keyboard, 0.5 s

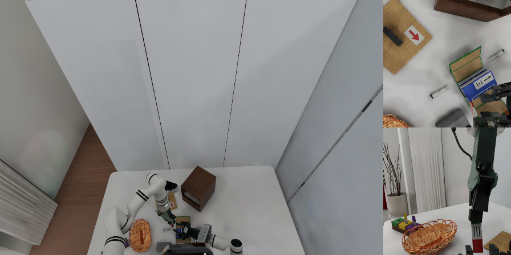R -114 1149 338, -90 23 37, 38 1 92, 28. L -151 1106 353, 12 96 -24, 89 -21 -41, 2. Camera 1271, -2 72 69, 100 3 0

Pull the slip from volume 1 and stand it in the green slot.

R> d88 f6 w19 k2 q7 l25 x3 L> a98 r16 s32 i3 e8 j3 x2
